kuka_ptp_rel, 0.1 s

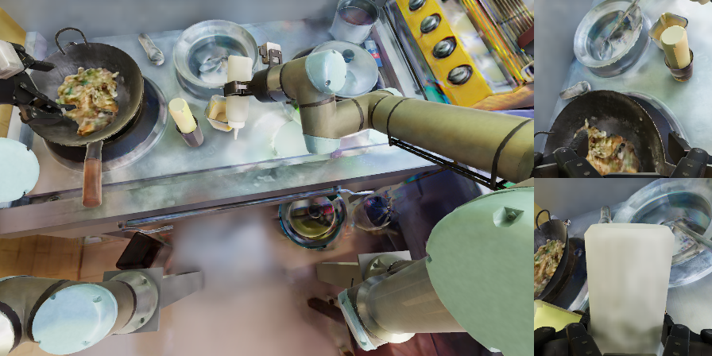R joints 106 -75 118 -174 -63 -165, 531 50 195, 43 60 -68, 33 -80 -50, 63. L joints 81 -115 126 -136 -96 -117, 452 411 321, 54 -18 -82, -81 -35 -46, 82. Camera 82 16 753, 32 -6 -94, -6 -100 4

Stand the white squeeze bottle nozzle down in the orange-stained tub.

R: PTP_REL {A1 -0.02, A2 1.93, A3 -0.64, A4 -4.42, A5 1.80, A6 -3.71}
R: GRIP(24.1)
L: GRIP(81.7)
